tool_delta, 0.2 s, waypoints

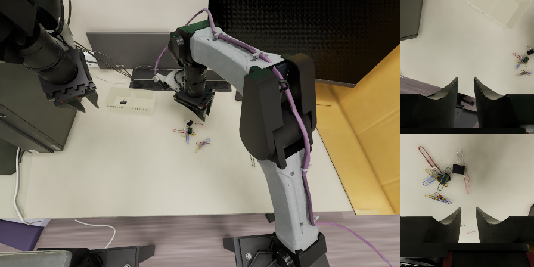R 33 480 338, -1 100 -2, 47 2 88, 26. L -239 338 259, -14 93 34, 91 -1 41, 27. Camera 544, 4 87 49, 100 -5 0

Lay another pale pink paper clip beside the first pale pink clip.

R513499504498499492501 L493496489503503497499
